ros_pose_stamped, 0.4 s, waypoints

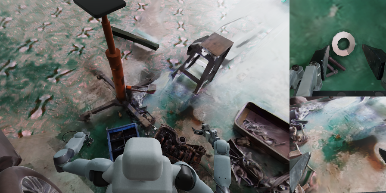R 428 -456 396, 76 29 -58, 38 -93 3, 101. L 358 562 27, 17 0 -99, 3 -100 1, 51. Camera -86 -3 1631, 54 1 -84, 3 -100 1
right_pose: {position: {x: 0.4281, y: -0.4560, z: 0.3956}, orientation: {x: -0.870, y: -0.178, z: -0.455, w: 0.074}}
right_gripper: {position: 0.1014}
left_pose: {position: {x: 0.3580, y: 0.5625, z: 0.0265}, orientation: {x: 0.996, y: 0.017, z: 0.086, w: 0.001}}
left_gripper: {position: 0.0506}

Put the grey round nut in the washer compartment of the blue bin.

left_pose: {position: {x: 0.3587, y: 0.5660, z: 0.0084}, orientation: {x: 0.996, y: 0.019, z: 0.085, w: -0.001}}
left_gripper: {position: 0.0468}
